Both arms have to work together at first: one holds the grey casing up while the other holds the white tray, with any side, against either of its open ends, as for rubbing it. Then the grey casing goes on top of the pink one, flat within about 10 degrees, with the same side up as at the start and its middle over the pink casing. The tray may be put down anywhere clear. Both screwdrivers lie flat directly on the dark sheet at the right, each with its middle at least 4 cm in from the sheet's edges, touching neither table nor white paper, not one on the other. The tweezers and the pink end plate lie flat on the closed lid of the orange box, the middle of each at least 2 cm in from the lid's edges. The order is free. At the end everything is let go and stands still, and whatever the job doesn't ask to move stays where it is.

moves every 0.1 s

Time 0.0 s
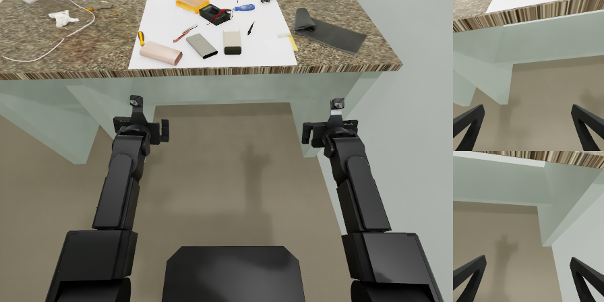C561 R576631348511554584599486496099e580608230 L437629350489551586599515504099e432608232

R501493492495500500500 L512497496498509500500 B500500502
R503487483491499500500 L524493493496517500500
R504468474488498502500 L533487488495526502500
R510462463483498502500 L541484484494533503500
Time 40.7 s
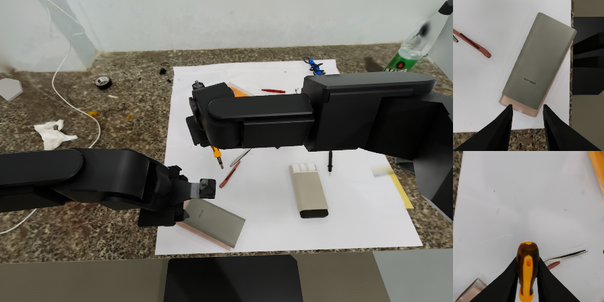C561 R495612321493598518592500539021e568554308 L481609278532595504508501400034e389551272

R568495496500491500490e574485491 L529495520500470496500
R565494494500491501490e572482486 L529495520500470496500
R566493495501491500490 L530495521501470496500e533541507
R567496493500492500490 L529495521501471496500
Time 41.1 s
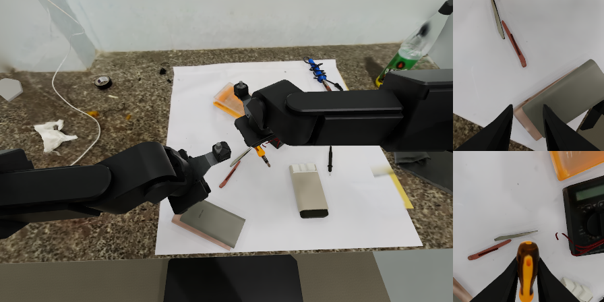C561 R520611321490598518586500551021e596549302 L488608289528594521554503416033e398564274

R568496493500492500490 L530496519500471495500
R568495494500493500490 L527503523500473497500
R569495496500493500490 L527513523499476498500e545518521
R568495497500493500490 L519521519500486499500e530507518
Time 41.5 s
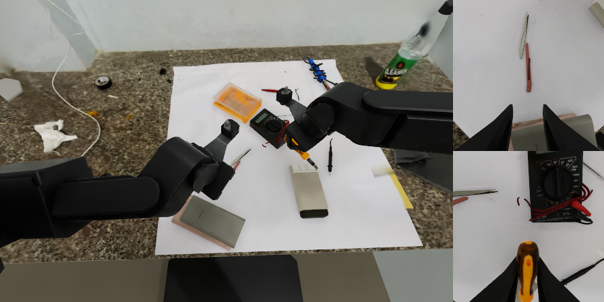C561 R543611319487598516578500562021e618541290 L496609296523593530580499441033e412575278

R570495499500494500490e550478449 L513524512
R570496500500495500490e543479448 L504513510
R572500502501496499490 L503506506
R574504499500496498490 L504500502e507489515
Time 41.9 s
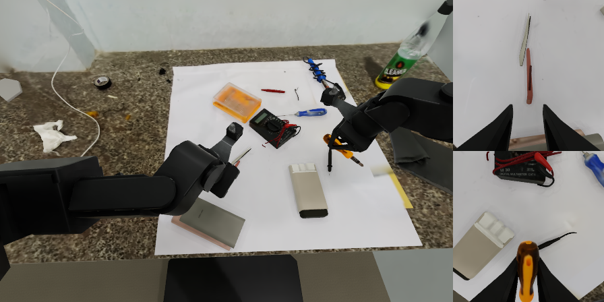C561 R570609318483598513568502574021e637531270 L498615299522593531582500443033e415575280

R575504499500496498490 L505500502e507486518
R577504500500496498490 L504495506
R578503501501496497490 L505495506
R578503502501496497490 L504497502
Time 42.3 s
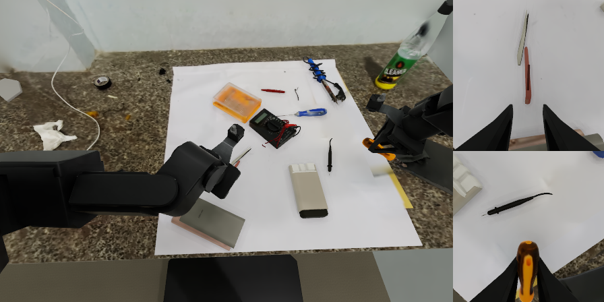C561 R592610317481597512559502581020e643524258 L498615299522593531581500442033e415573283

R577504500500496497490 L503498502e506488514
R579504501500496497490e505496483 L501499502e505485515
R579503500500496498490e504499488 L501497502
R579503501501498498490 L501500498
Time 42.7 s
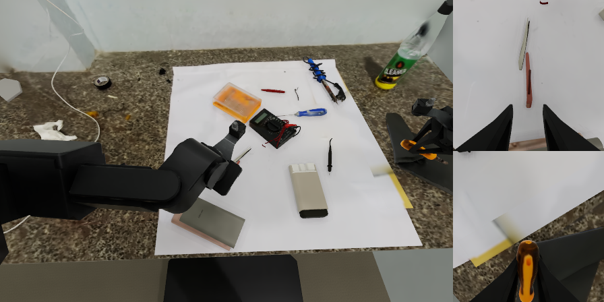C561 R617611317479597510546501589020e645522253 L499614300522592532581501442033e416570287

R580504498500498497490 L500502497
R577502499500497498490 L500501497e503491508
R575501501501497499490 L499501498e504490510
R555508507502498500490 L500497501
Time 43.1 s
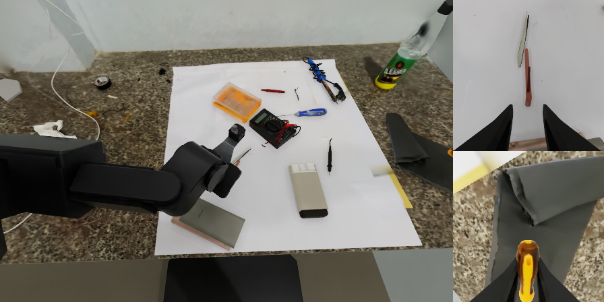C561 R650614314481598507536500593020e645523255 L499615300521593531581501442033e417568288

R539517508501499501490 L501495501
R519528504 L501498499
R507534502
R500526499
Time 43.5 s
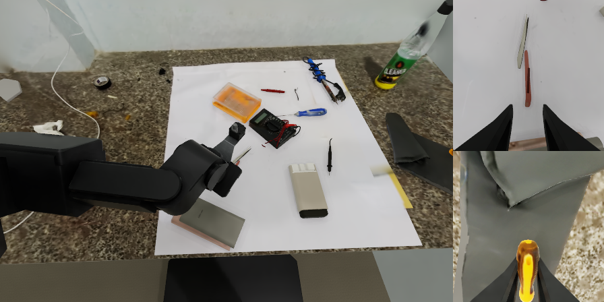C561 R657622317480597509535498594020e641527263 L499615300522592531581501442033e417567289

R501521492 Le503492507
R502511496 Le503492507
R501510497 L500498501
R499511497
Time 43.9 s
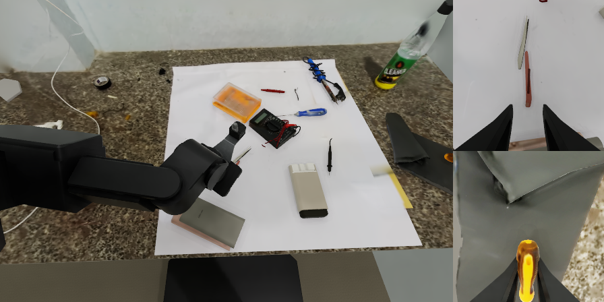C561 R658626316480597509536499593020e640530265 L499615300522592531581501442033e418566290

R498511497
R499508498e499507499
R499506497
R496503501
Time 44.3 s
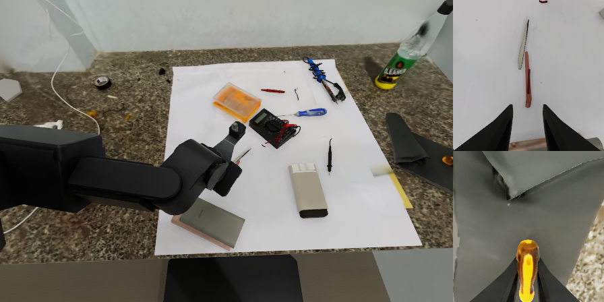C561 R658628315481598507535500594020e640532265 L499615300522592532581501442033e418566290

R497502501
R497502501500500500528
R497502501500500500528
R496502500500500501522
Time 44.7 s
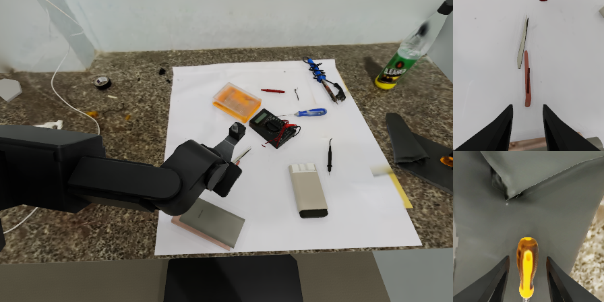C561 R658628316481598508535499594045e640532265 L499615300522592531581501442033e418566290

R497502500
R498501500
hold
hold
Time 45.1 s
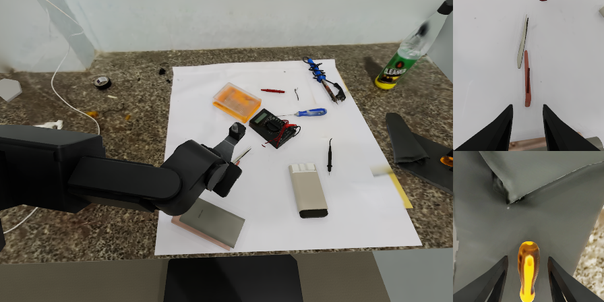C561 R658629316480598508535500594047e640532265 L499615300522592531581501442033e418566290

R502489499
R504479498
R507464499
R514451500
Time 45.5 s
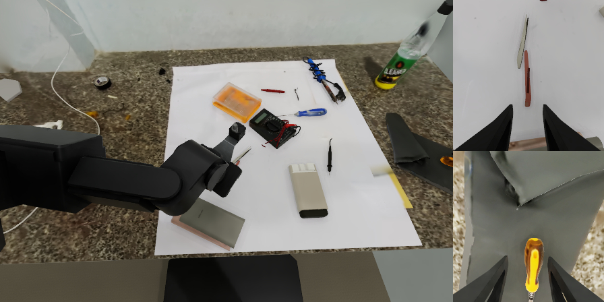C561 R657624314479598505534503594047e641530263 L499615300522592531581501442033e418566290

R516456500503500499500 Le502495504
R512468499 Le503495504
R505483498 L501497501
R505491498 L501498500
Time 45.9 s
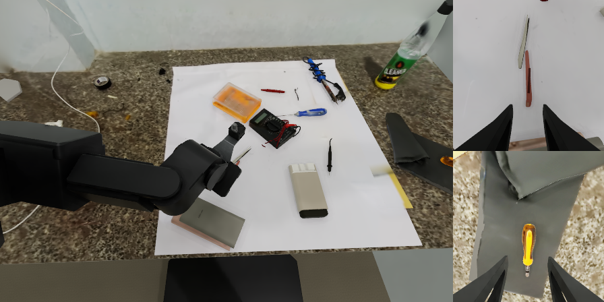C561 R659612315479597507534500594047e643524259 L499615300522592531581501442033e418564291

R506495497
R507495496
R507495497
R507495497
R505496497
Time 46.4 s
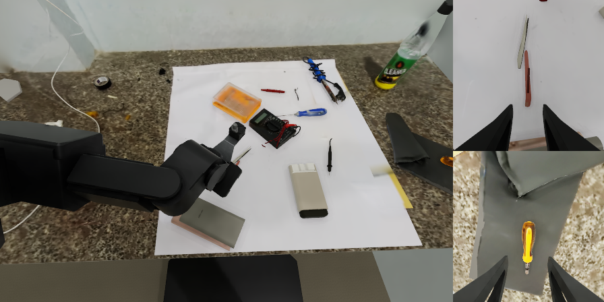C561 R660612315479598508535500594047e643523259 L499615300522592531581501442033e418564291

R503498497
R501499498
hold
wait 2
L503511505
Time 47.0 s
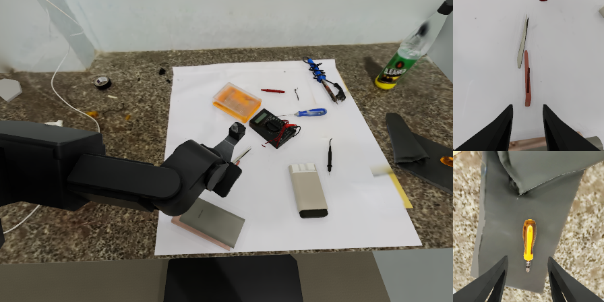C561 R661611314480598508535500594047e643523258 L500615300523592531581500441033e418565291

L506522508
L505533512499497501500
L503540511498496502500
L501535510498497502500
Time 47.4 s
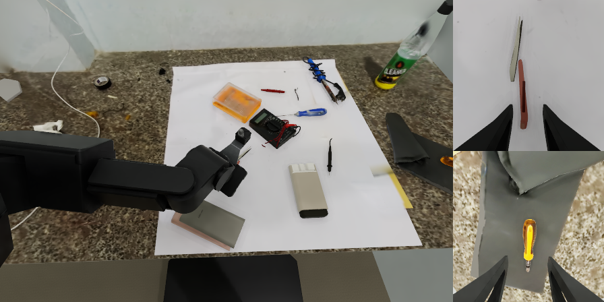C561 R661611314480598508535500594047e643523258 L503624303524592532580500440033e420569290

L499528509498497502500
L497516506499497502500
L497510502499497501500
L498506499
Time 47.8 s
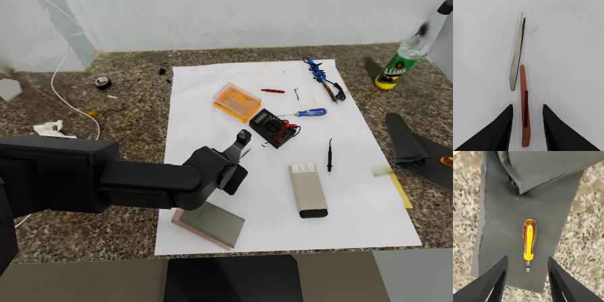C561 R661611314480598508535500594047e643523258 L504628305523592532581500441033e421571289

L497507499
L497507499
L497506500
L497505500
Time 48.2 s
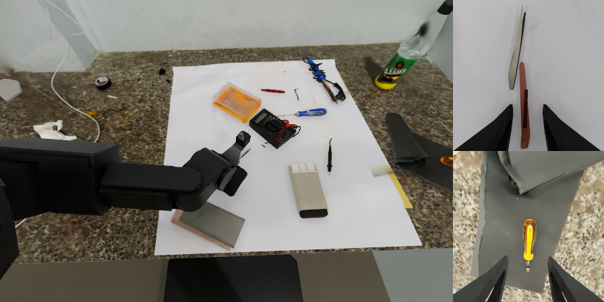C561 R661611314480598508535500594047e643523258 L503629304522592531581500442033e421571288

L498502501
L498502500499500501466
L498502500499500501466
L499501499500500501480
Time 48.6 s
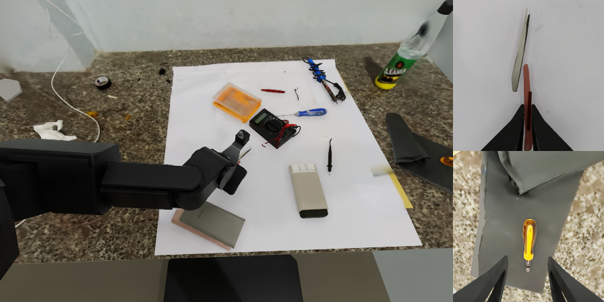C561 R661611314480598508535500594047e643523258 L503629305522592532582500442008e421572288

L499500499500500500493
L500501497499501500493
L499501498500500501493
L499490499
L499481498
L501466499e497486509
